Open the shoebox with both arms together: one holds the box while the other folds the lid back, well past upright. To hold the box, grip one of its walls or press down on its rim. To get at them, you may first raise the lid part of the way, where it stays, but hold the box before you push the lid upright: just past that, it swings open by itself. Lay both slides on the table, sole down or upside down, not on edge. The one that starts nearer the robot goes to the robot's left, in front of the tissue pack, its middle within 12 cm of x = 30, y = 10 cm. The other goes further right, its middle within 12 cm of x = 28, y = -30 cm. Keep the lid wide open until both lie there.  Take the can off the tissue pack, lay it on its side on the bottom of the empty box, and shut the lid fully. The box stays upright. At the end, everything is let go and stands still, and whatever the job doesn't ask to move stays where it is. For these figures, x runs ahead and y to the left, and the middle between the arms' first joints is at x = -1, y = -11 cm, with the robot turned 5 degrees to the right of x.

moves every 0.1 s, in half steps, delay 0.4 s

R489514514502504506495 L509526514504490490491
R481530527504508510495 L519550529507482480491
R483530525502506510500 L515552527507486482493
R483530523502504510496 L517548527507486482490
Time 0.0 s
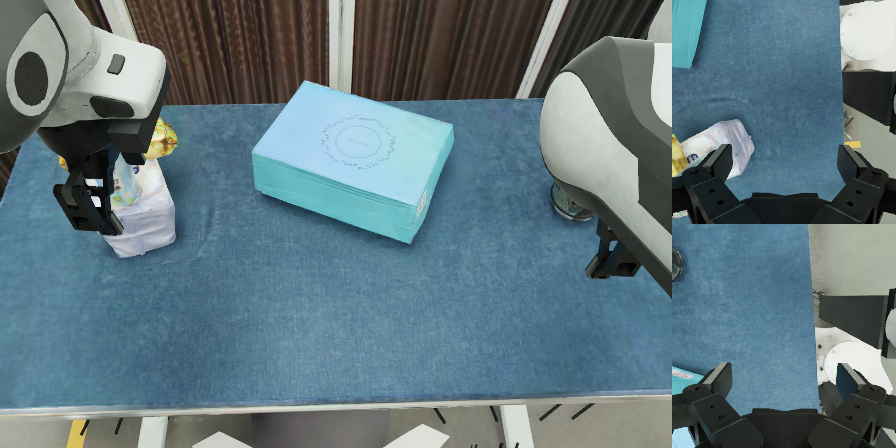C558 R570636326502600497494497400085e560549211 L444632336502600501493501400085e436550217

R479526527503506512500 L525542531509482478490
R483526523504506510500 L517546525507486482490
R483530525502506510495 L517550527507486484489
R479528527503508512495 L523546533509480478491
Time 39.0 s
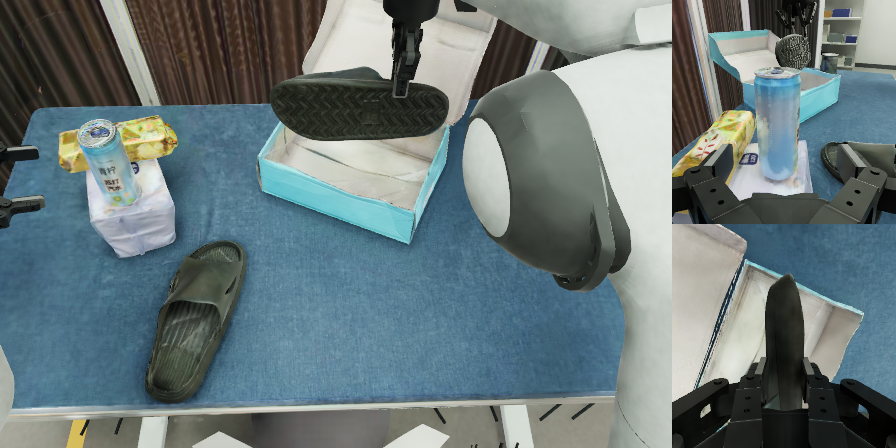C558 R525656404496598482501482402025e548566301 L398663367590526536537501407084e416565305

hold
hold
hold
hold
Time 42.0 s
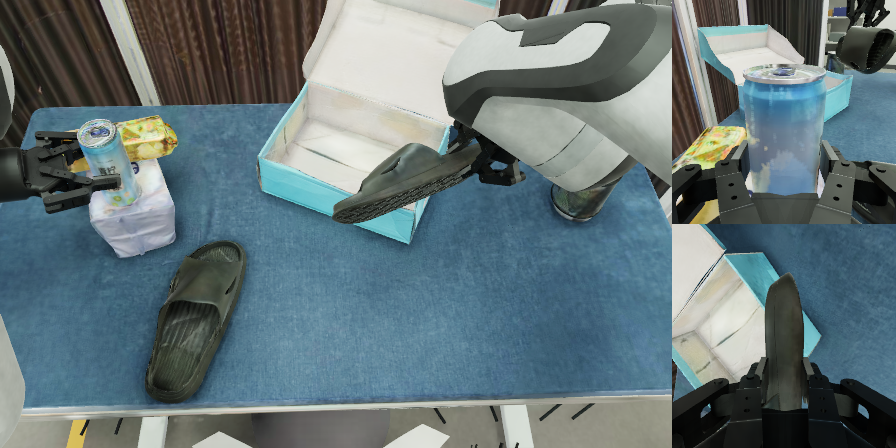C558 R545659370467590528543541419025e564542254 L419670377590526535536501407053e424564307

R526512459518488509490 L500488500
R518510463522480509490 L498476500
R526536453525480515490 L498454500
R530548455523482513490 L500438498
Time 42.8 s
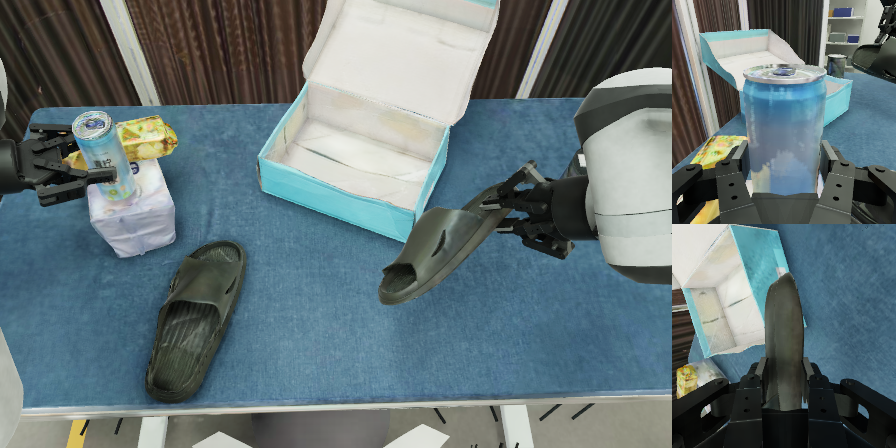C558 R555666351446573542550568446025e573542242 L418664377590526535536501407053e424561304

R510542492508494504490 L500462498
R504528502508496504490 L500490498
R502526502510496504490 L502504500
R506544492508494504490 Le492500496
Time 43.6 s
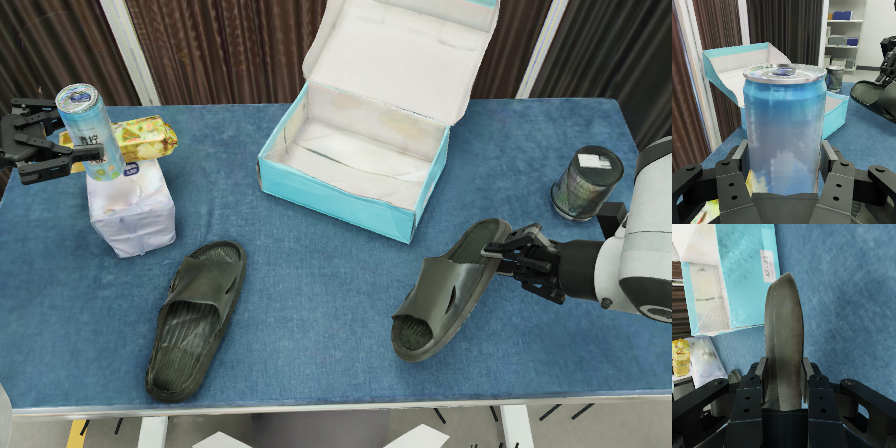C558 R558684345435562544550578463025e570544263 L418653377590526535536501407053e425555295

R502514504
R500512506
R500514504
R500516504
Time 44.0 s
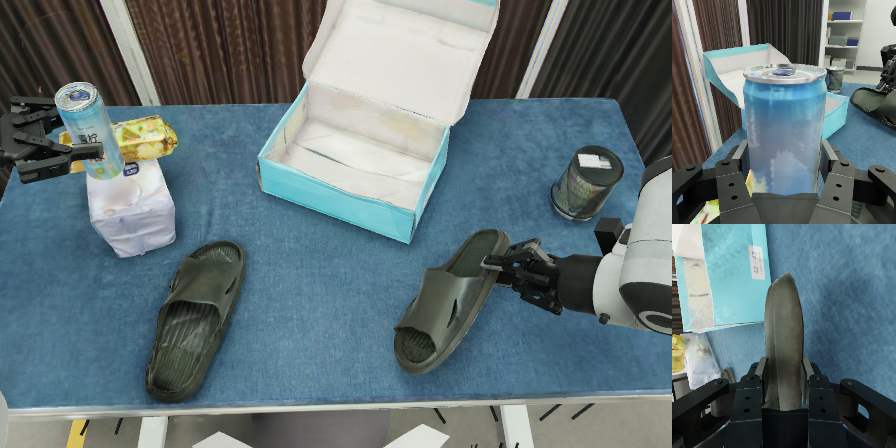C558 R559690344434561545550580466025e567547272 L418652377590526535536501407053e425555295

R502510504
R502502504
hold
hold
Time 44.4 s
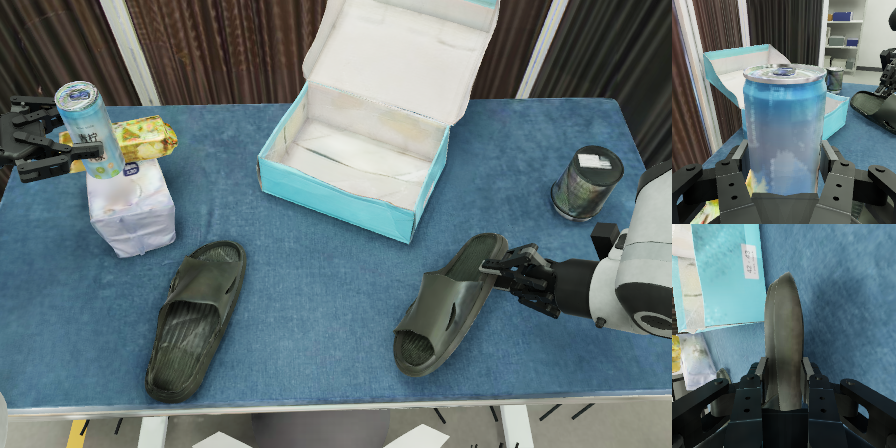C558 R559693344434561545550580466025e566548276 L418652377590526535536501407053e425555294

hold
hold
hold
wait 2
R502508498502498500514 L528494509499502514490
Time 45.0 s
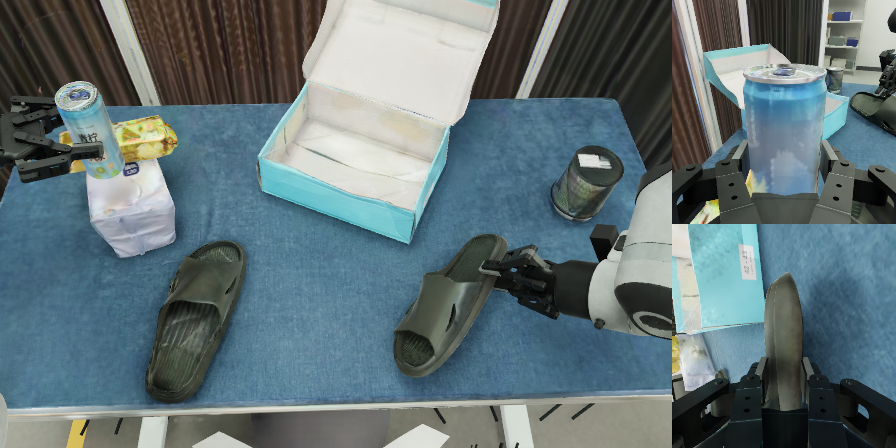C558 R559693344434560545550580466025e566549278 L418652377590526535536501407053e424554294

R506514496502498500512 L555488519499506526490
R508516496500500500512 L559484517499504524490
R510514494498500500533 L553496514499502522490
R512512493500500500527 L546512510499504528490
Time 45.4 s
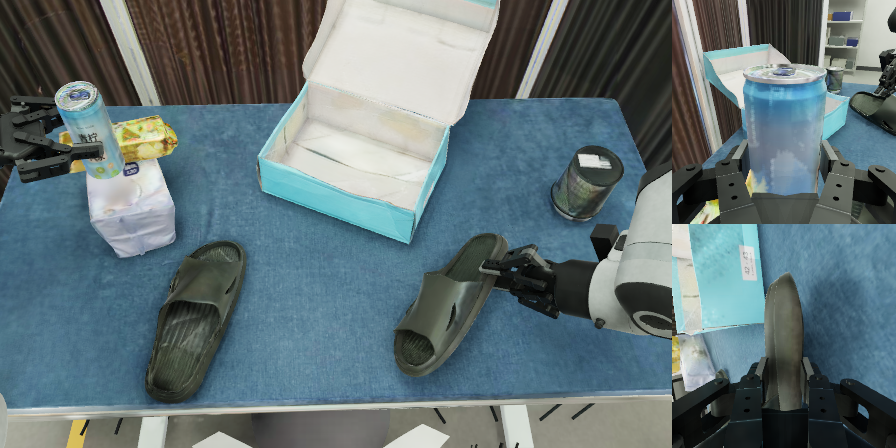C558 R559693344434560545550580467025e566549278 L419652377589528535536502407053e425554293

R514512491500500500524 L553502514499506524490
R525510483500500502515 L559502519499504522490
R531506479500498500506 L549518514501502526490
R533506479 L553518514499502524490
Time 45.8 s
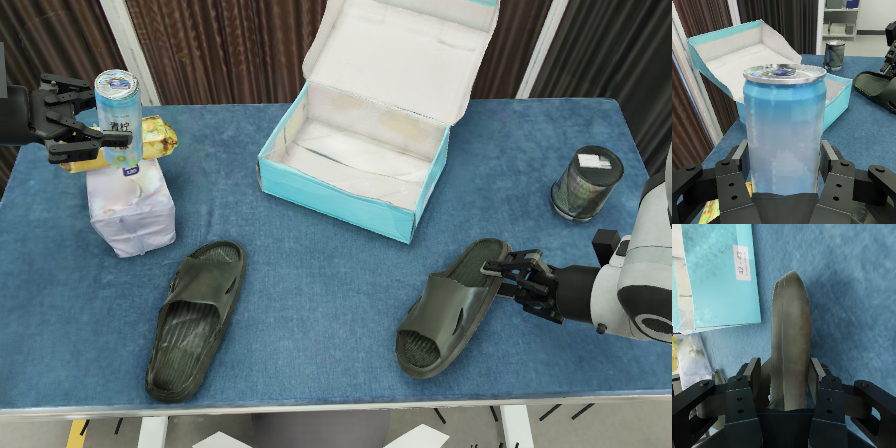C558 R561696343434560545550580467044e566550281 L429651381584544532532508405053e430548284

R522482493 L561510517499504524490
R512460503500498504500 L553516518499506526490
R510452506 L551516518499504524490
R508448508500498502500 L555512517499504522490
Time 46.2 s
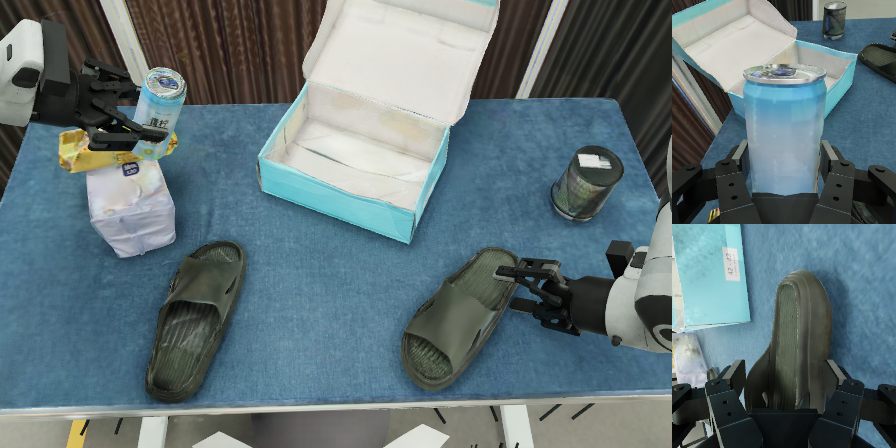C558 R566698340434560545550580467064e568551282 L442652385575559529527513404053e433546278

R499442512500496502500 L543514514499502522490
R497430520 L549514516499504524490
R502454510500500502500 L538510512499502516490
R499462512500498504500 L537512514499502518490
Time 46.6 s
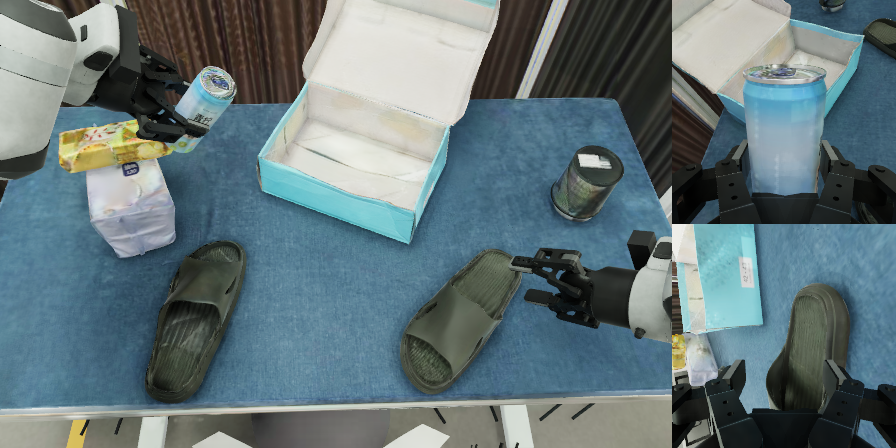C558 R569690341432558545549581469064e571548274 L454654389565572526520517404053e437545276

R499456520 L541516516499504522490
R502438534500496504500 L559516521499504526490
R500448542502498504493 L565518523499504528490
R498470548500496504493 L553518522499504530490
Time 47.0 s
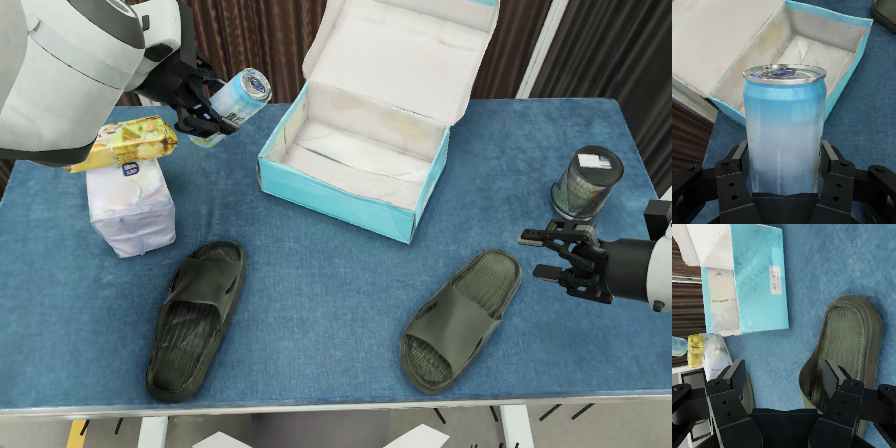C558 R569678345431556545548583470064e573544261 L463656392554580525516519403053e440545277

R498482550500496502495 L547514520499504524490
R499488560500498504489 L549514520499504522490
R501498562500498506489 L545516518499504524490
R501506570500496504490 L553516520499504528490
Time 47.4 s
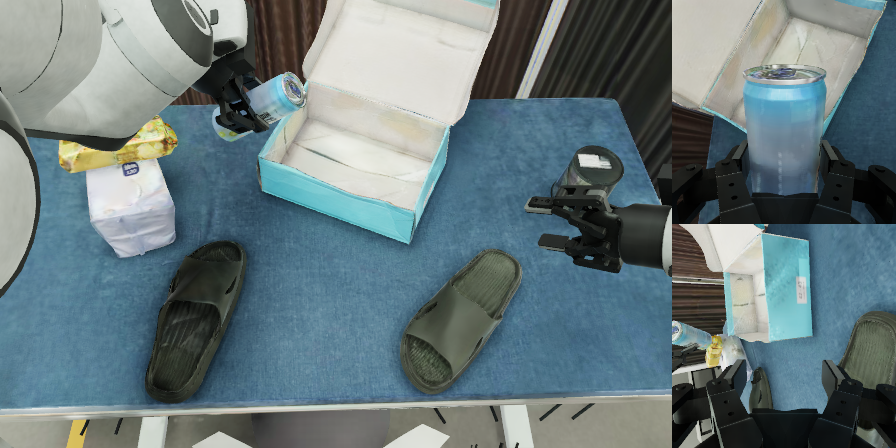C558 R569667352428554545546584473059e574543257 L475659395539589523508521403053e446547280

R500504546 L535510514499502516490
R500502544502500502489 L527510513499502516490
R502502552502500504489 L527512515499504520490
R501508574502496504491 L555512519499504526490
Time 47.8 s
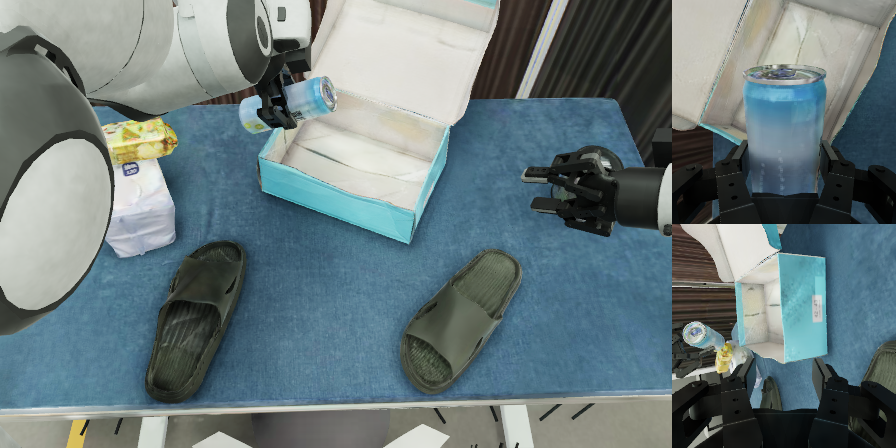C558 R569665365426551544544586474046e571545267 L486662399524595521501522402053e452549284

R498510554 L545512514499504518490
R502504548500498504489 L523520513499502518490
R506500554502500506489 L517526513499504520490
R503506574502498504492 L541534514499504526490e545534528
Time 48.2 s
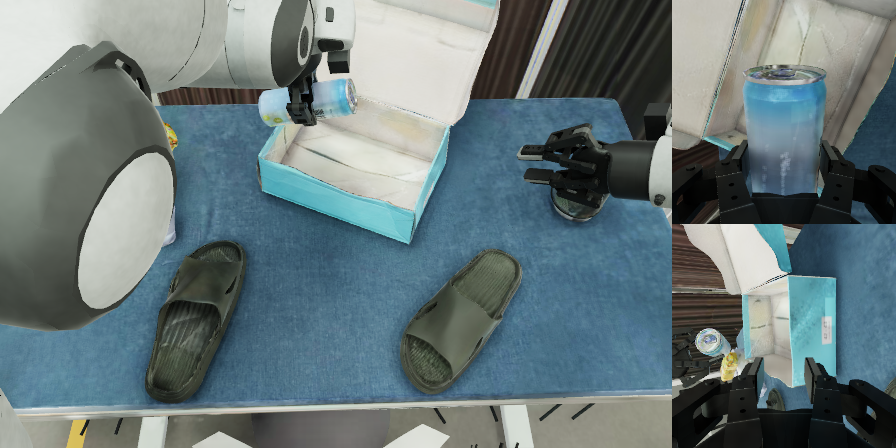C558 R569665376425549544543587476034e569549277 L494664402512597521496521402053e458552287

R498514552 L540526510499502518490e533528522
R498504548500498502489 L514536509499502514490
R504498554502498506489 L502552506499504514490
R503506574502496506489 L514574503499504518490
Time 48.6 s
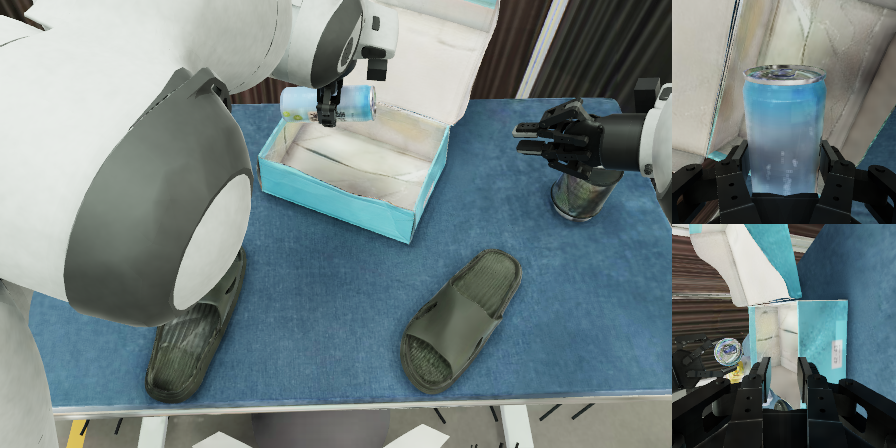C558 R570665388423547543541589478023e568554288 L501668404499598520490520403053e466557291

R500514552 L522552505501502512490
R500510546500498502490 L506544506502500506490
R502506552500500502490 L492550508
R503516568500498504489 L496576504
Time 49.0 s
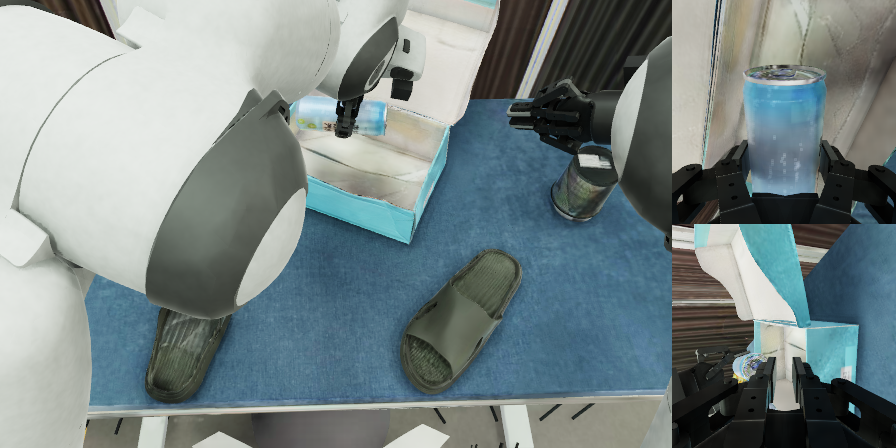C558 R569666400421544542539590480013e567560296 L506677405488597520486518403053e472563295

R498518548 L506560502
R500528538 L504542504
R504536540 L500538506
R500550550500498502500 L500556502
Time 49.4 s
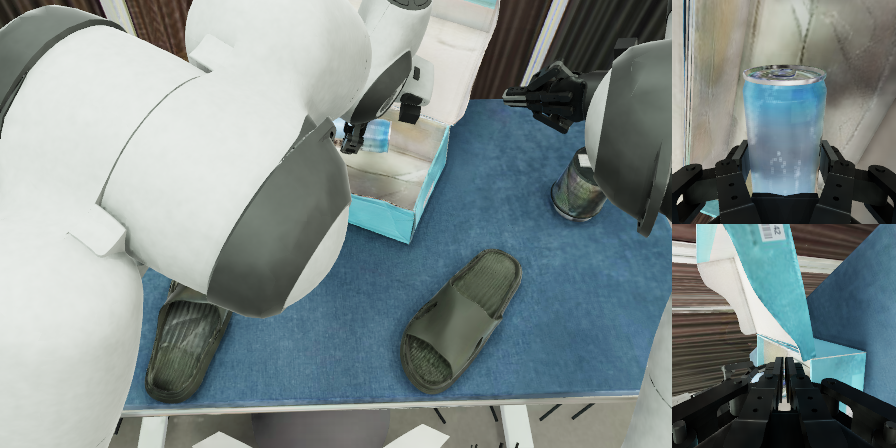C558 R569667412420542542538591481003e568568304 L507688406484597520486518403053e478569299

R499536532 L502542500
R501526518 L502516502
R503520514 L500504502
R497534518 L498514500
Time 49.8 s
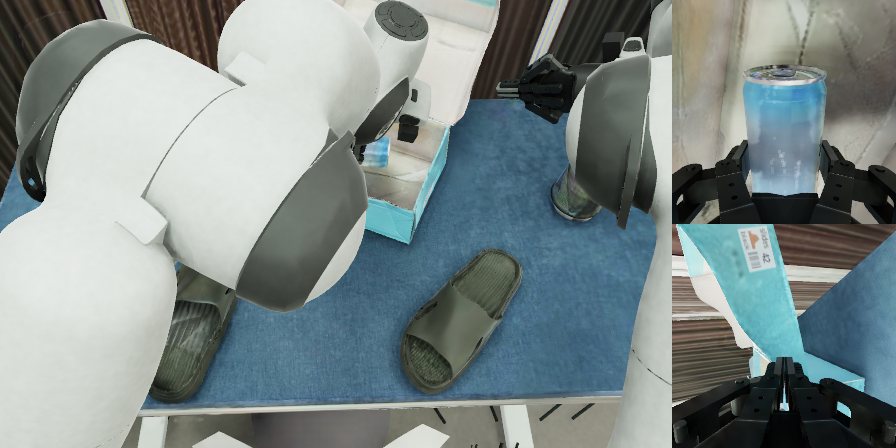C558 R569674421419541541537591481002e570576311 L508698406484597520486518403053e481574302

R497534516 L498518498
R499522512 L500512502
R504512510 L500508502
R500516508 L500508500
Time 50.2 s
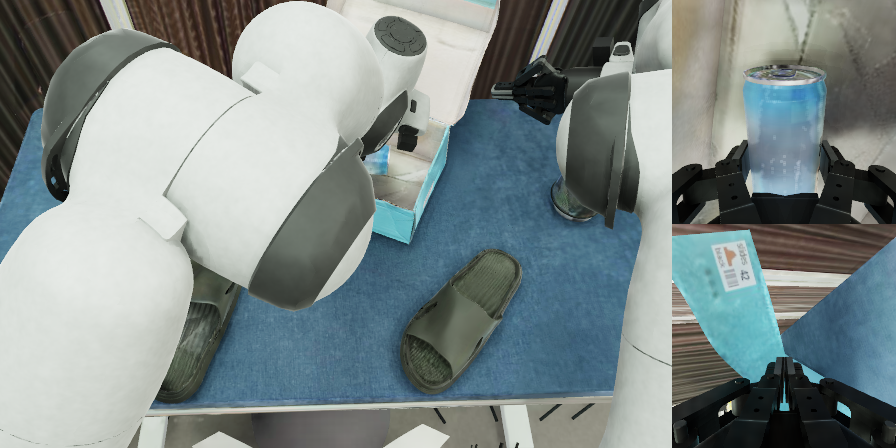C558 R570680425418541541536591482002e571583315 L508703407484597520486518403053e482577304

R498518508 L500510500
R498518508 L500510500
R502514508 L498510500
R502512506 L498510500
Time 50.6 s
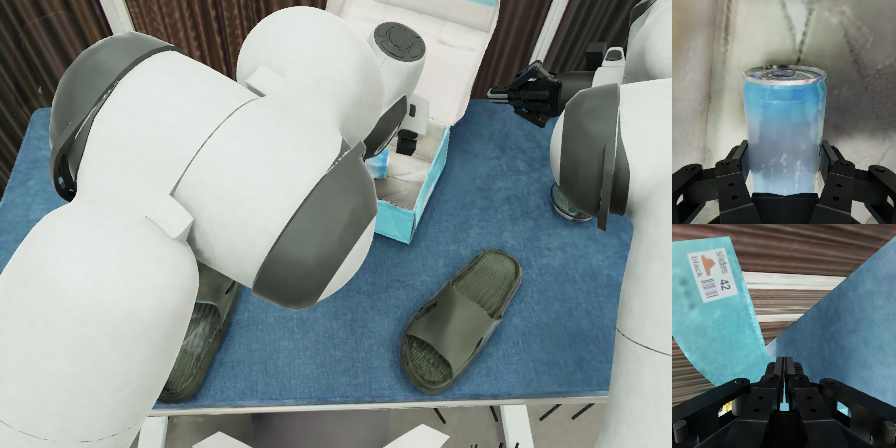C558 R570684428418541541536591482002e572588317 L508704407484597520486518403053e483578304

R500506502 L498510500
L498508500
L498508500
L498508500
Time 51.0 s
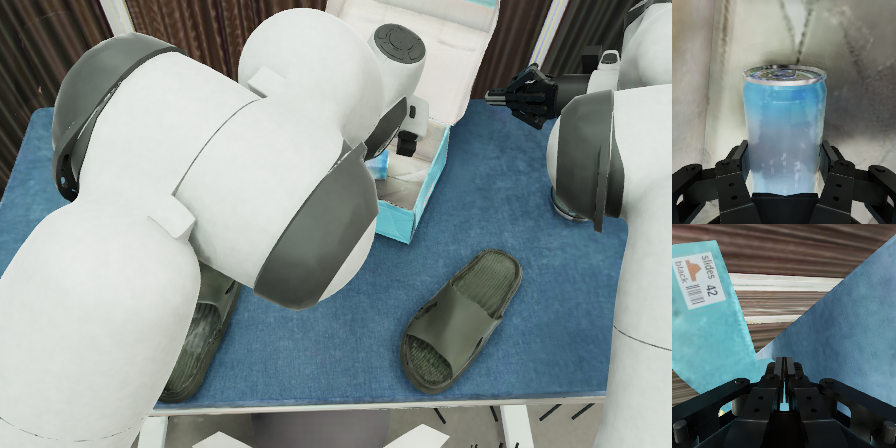C558 R570686429418541541536591482002e572590319 L508705406484597520486518403053e483578304

L498508500
L500508500
L500508500
L498508500
L498508500
L498508500
R484504509 L500508500
R465508518 L498508500
R453510526 L498508500
R455508526 L500508500
R471490519 L500508500
R479476513 L498508500
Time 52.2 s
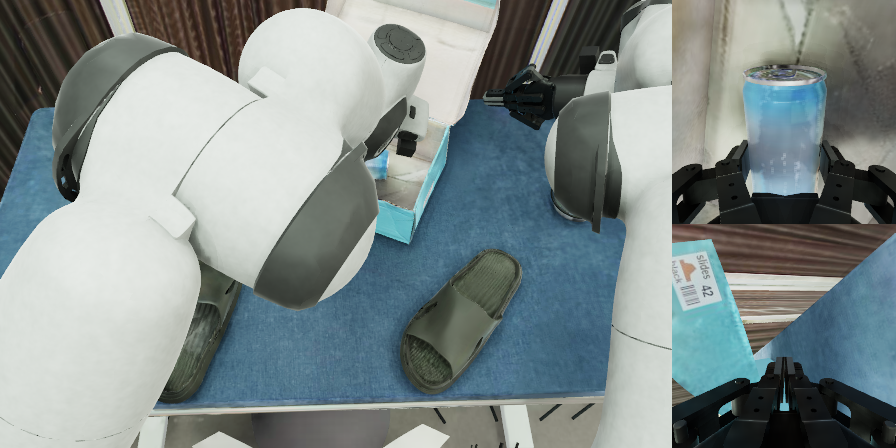C558 R568687430418541540536591481002e572591319 L508705407484597520486518403053e483579304

R486450499 L498508500
R486432489 L500508498
R485426475 L500508496
R483434469 L500508494
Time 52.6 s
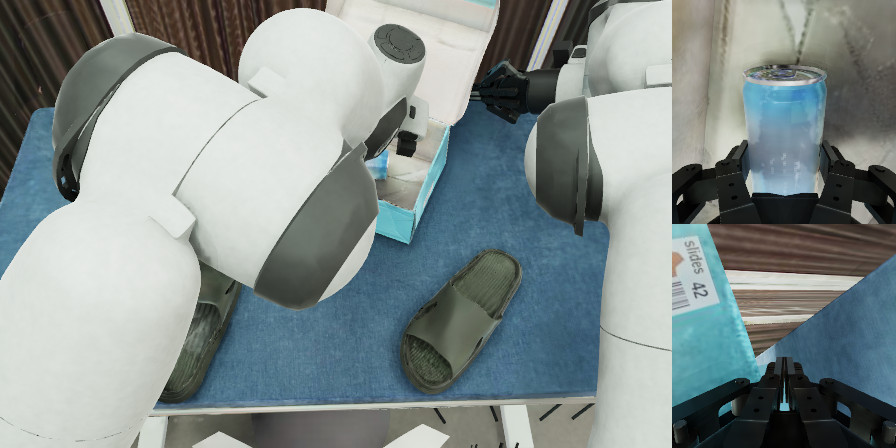C558 R559688434418541540537591481002e569592319 L508705407484597520486518403053e483579304

R480448461 L500508494
R478452457 L500508494
R492448492 L500508494
R507444526 L500508494
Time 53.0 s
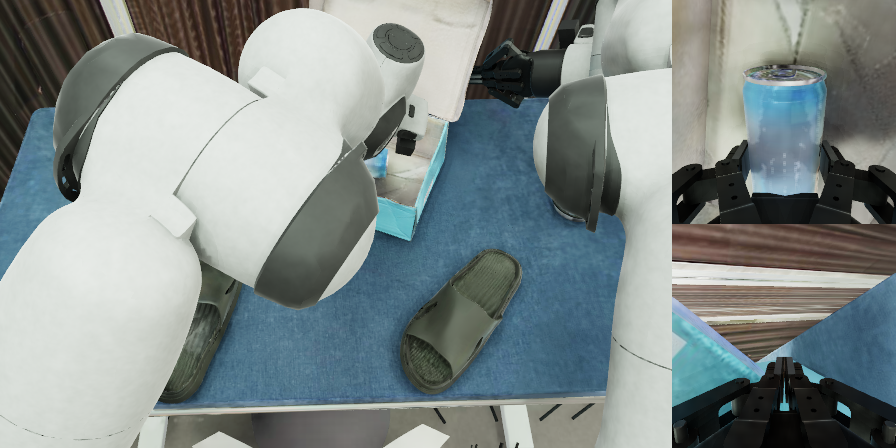C558 R557675431418541541537591481002e567583315 L508705407484596521486519403053e483579305

R511462533 L500508494
R507462520 L500508494
R503450514 L500508494
R505436520 L500508494
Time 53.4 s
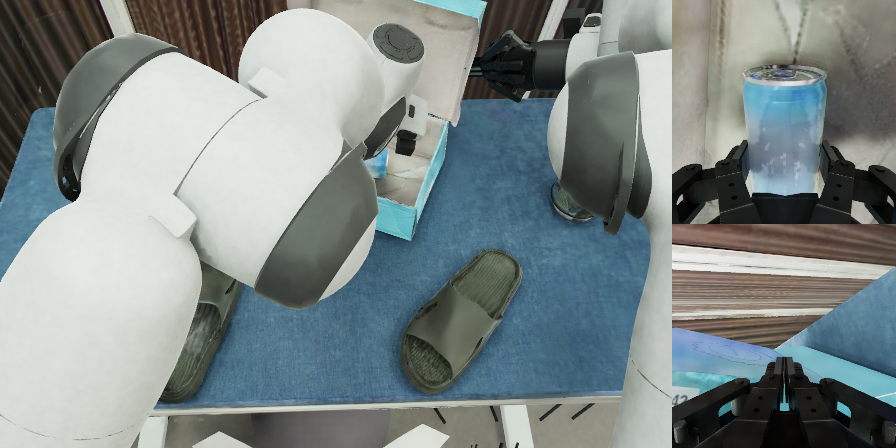C558 R555665427419541541536591481002e566573309 L508705407484596521486519403053e483579305

R498438502 L500506494
R491452482 L500502494
R485466471 L498486490500502502523
R485476469 L499468486500502500523
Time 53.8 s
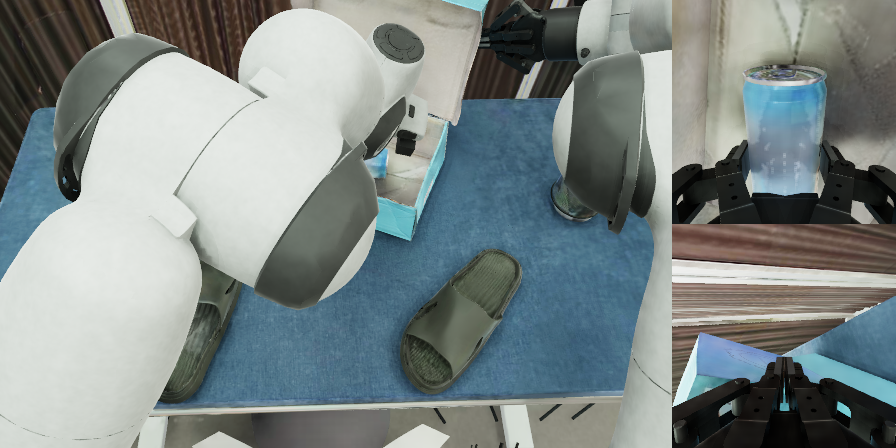C558 R556655433419541541536591481002e566573308 L508705407484596521485519403053e483579305

R489494473 L495440482502500500523
R491496476 L489422485504500498517
R491494478 L487424481506500500508
R489494475 L485434475
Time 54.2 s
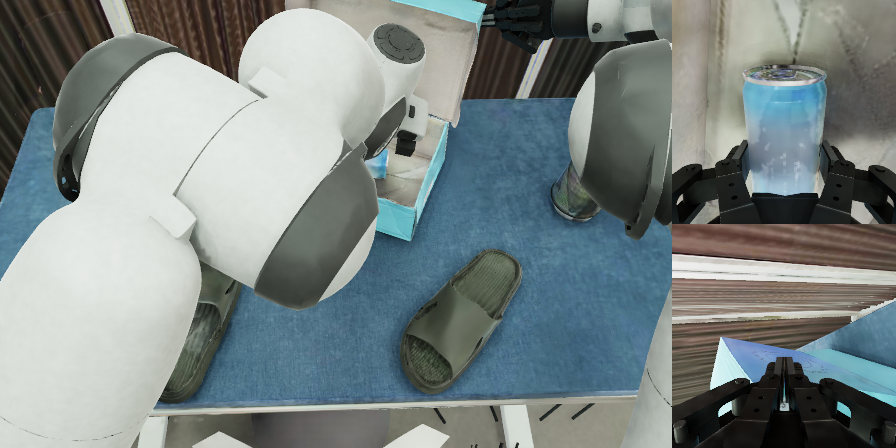C558 R555645430418541541536591481002e566567304 L508704406484596521485519403056e482577304

R489494475 L483436471504498500500
R491494478 L481438471504498498500
R489494475 L474442465
R487494473 L470448459504500500500
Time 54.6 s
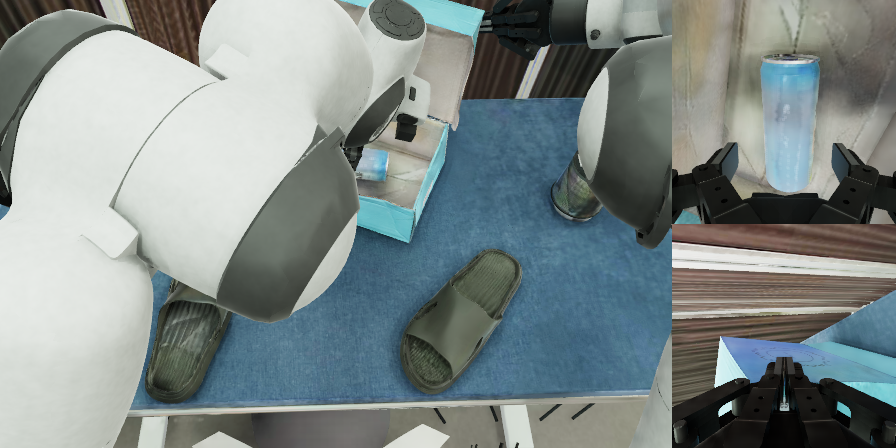C558 R553644425418541541536591481002e565564300 L507690404485596524485522404076e478568297

R487496473 L468454459
R487498471 L466456456
R487500467 L462460452502500498500
R486500465 L460460448
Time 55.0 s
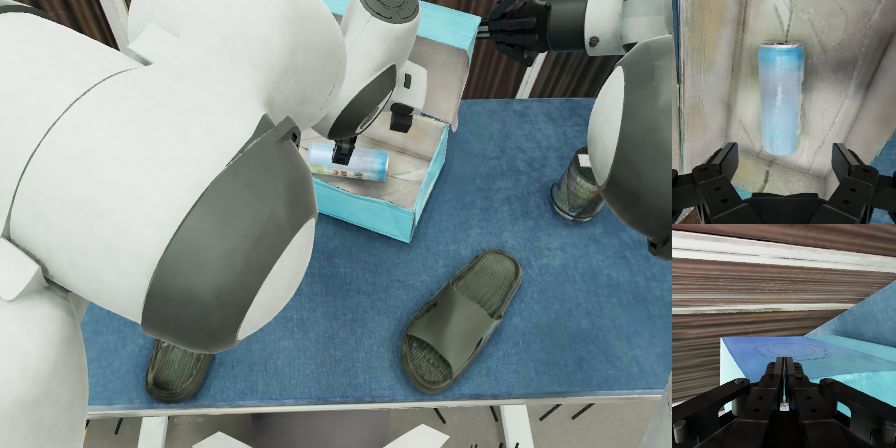C558 R551643420418541541536591481002e565560296 L503678398486596526485524404076e472559289

R489500473 L462458446
R493500484 L462458450
R495500488 L464460450502500500500
R489502477 L462456452
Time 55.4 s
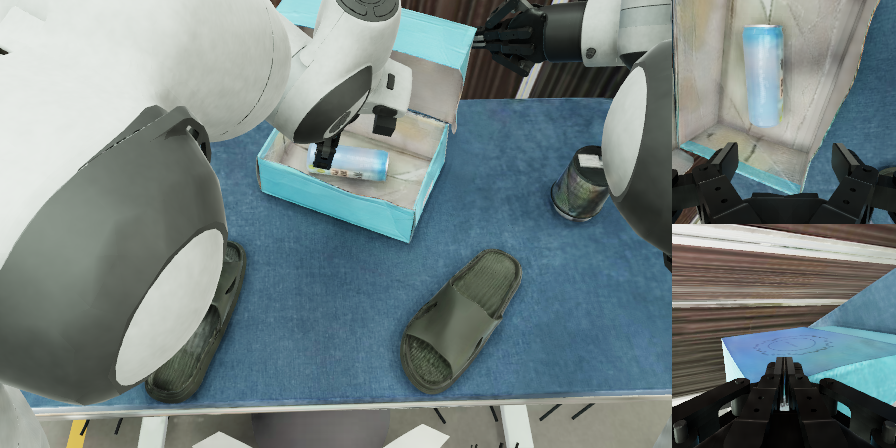C558 R548643415418541541536591481002e564557292 L496669389487595528485526404076e462551281

R483504467 L464454454
R483504467 L472458465
R480510459 L475454471502500500505
R476516447 L475448471502500500505
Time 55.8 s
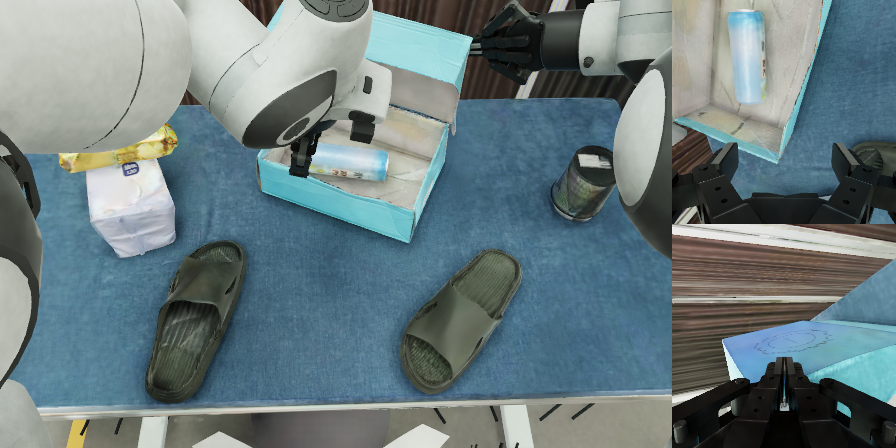C558 R547643411418541541536591481002e564555289 L489661379487595529485527405076e448545272

R480514457 L481458477
R480518459 L483462483
R478526459 L487464485
R474536447 L487454483
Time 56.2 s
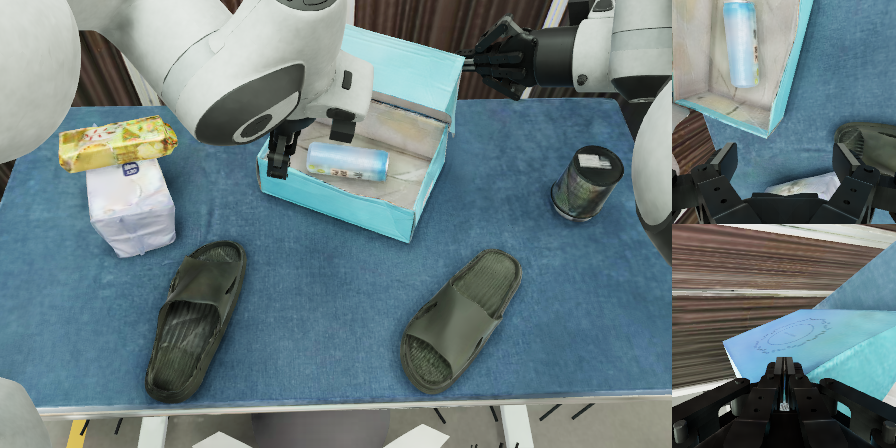C558 R544645403418541540537591481002e564552284 L483651373488595530485528405079e434543264

R476540451 L486468489
R480540457 L492496496
R480544459 L500510498
R482550463
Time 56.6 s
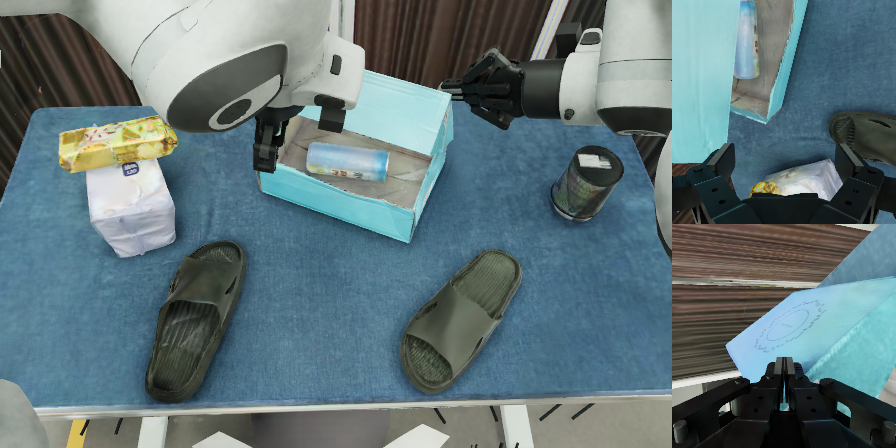C558 R539650394418541540536591481002e564550280 L481643369488595530485528405081e426543259

R483552469
R485556471
R485560475
R487560481
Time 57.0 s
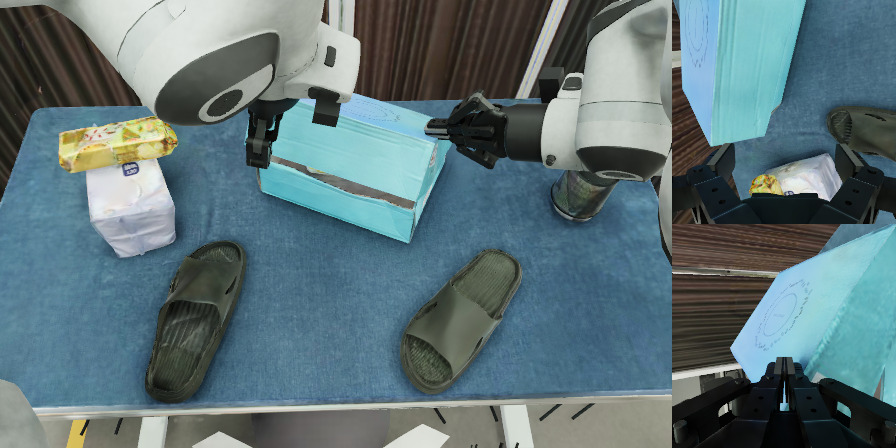C558 R535660385418541540536591481002e563549279 L480641369488595530485528405081e424543257

R491550488
R494544492
R496542494
R498536496
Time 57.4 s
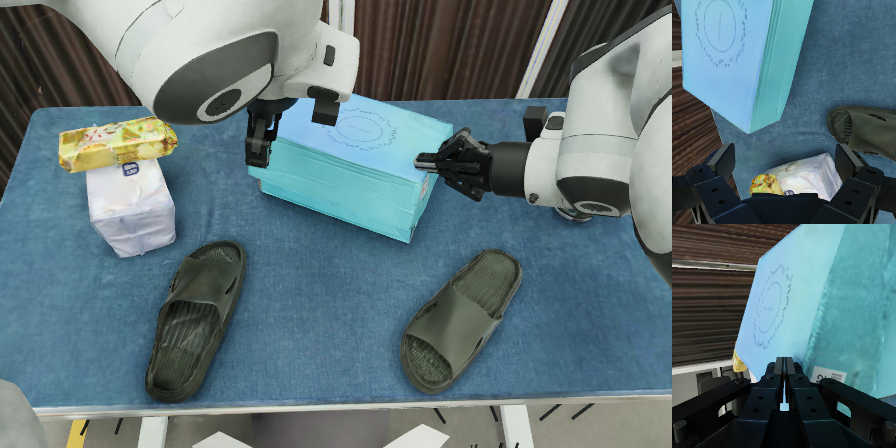C558 R532672379418541541537591481002e562551283 L479640368488595530485528405081e423543257

R498524500
R500504504
R500502504
R498488500502500500518
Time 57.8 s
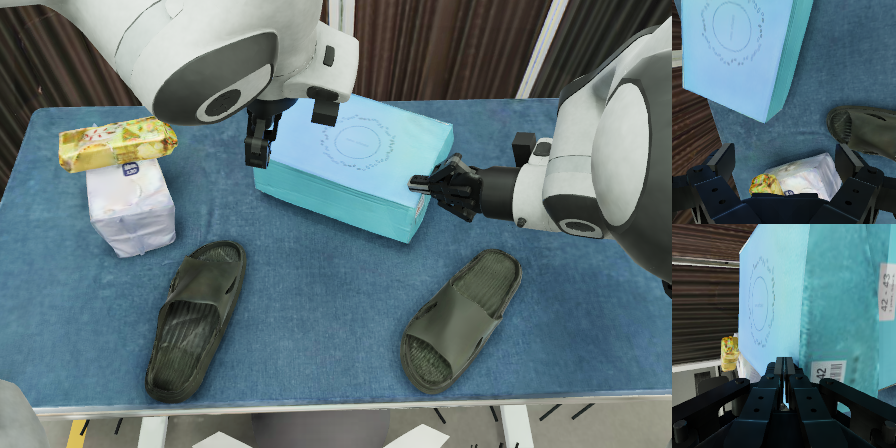C558 R531682376418541540537591481002e561555289 L479640368488595530485528405081e423543257

R500472502502502500518
R510448494500502500540
R519438487500500498540
R527434483500498500540
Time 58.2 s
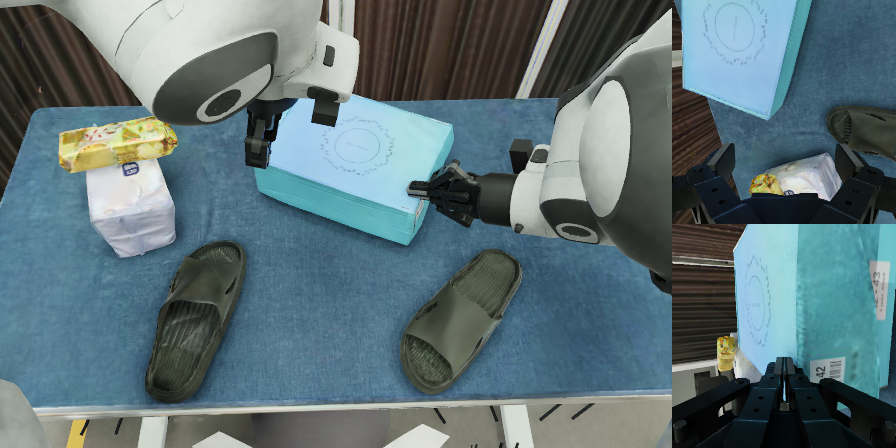C558 R531683376418541541536591481003e561556290 L479640368488595530485528405081e423543257

R525444485500500500540
R519458487500500500540
R508476490500500500536
R506480492500498500527
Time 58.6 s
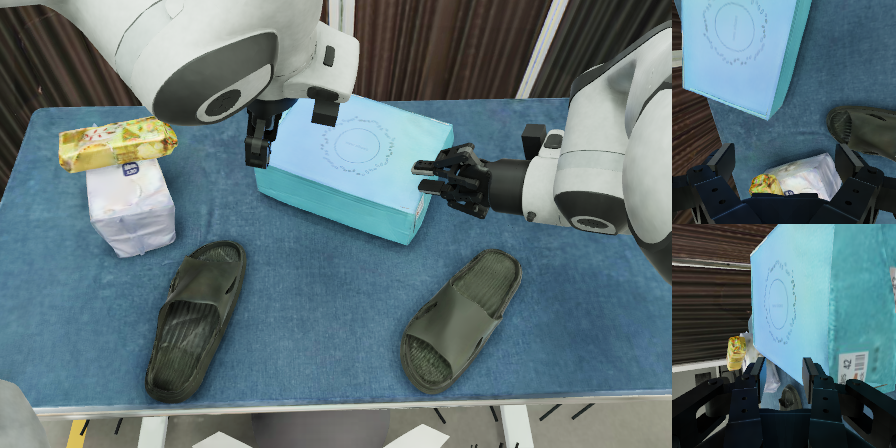C558 R534673376419541541537591482035e563551283 L479640368488595530485528405081e423543257

R508480494500498500518
R510472494500500500509
R508476494
R504484494
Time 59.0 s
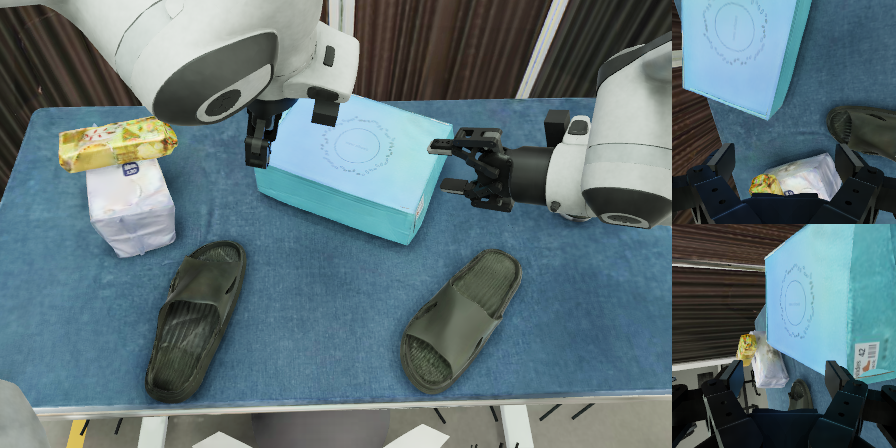C558 R537665373419541541537591482072e565547274 L479640368488595530485528405081e423543257

R504488496
R506486496
R506484494
R504486494
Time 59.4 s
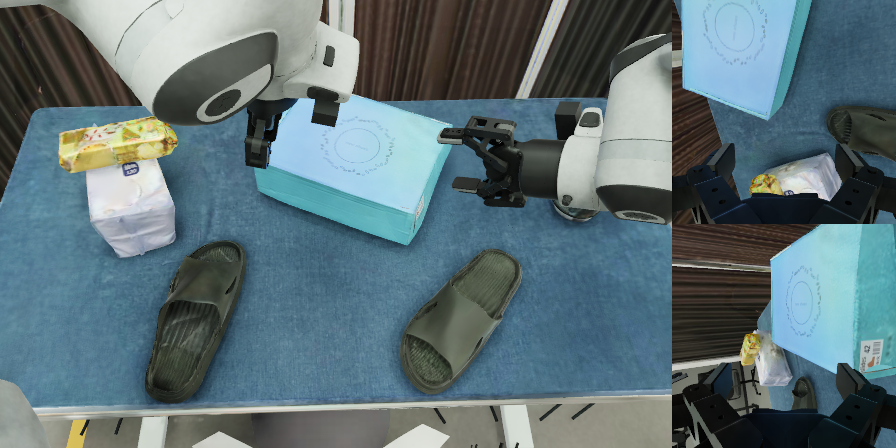C558 R539661373419541541537591482085e566546271 L479640368488595530485528405081e423543257

R502492496
hold
hold
hold
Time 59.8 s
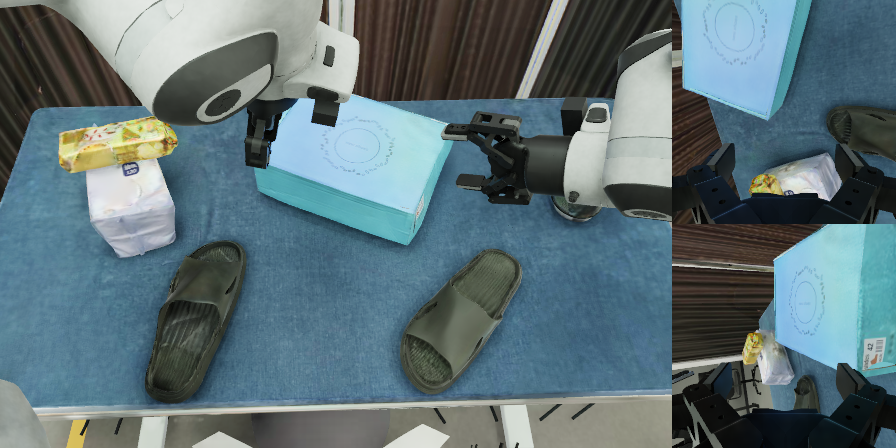C558 R540658372419541541537591482085e567545268 L479640368488595530485528405081e423543257

hold
hold
hold
hold
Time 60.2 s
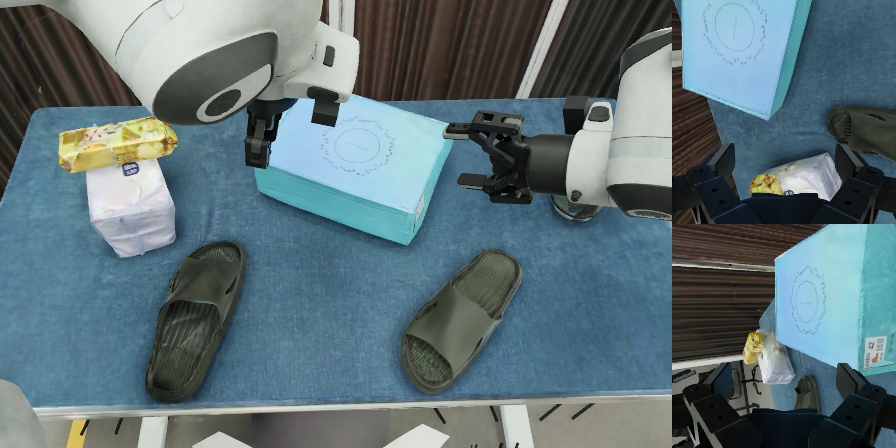C558 R540658372419541541537591482085e567545267 L479640368488595530485528405081e423543257

hold
hold
hold
hold
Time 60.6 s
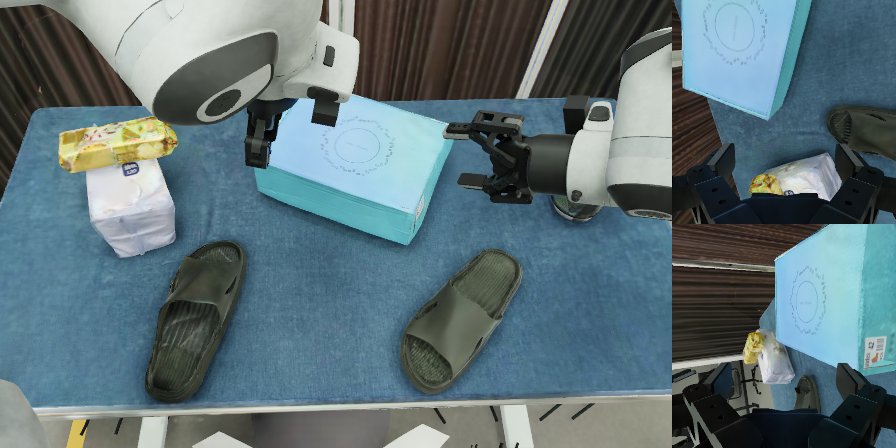C558 R540657372419541541537591482085e567545267 L479640368488595530485528405081e423543257

hold
hold
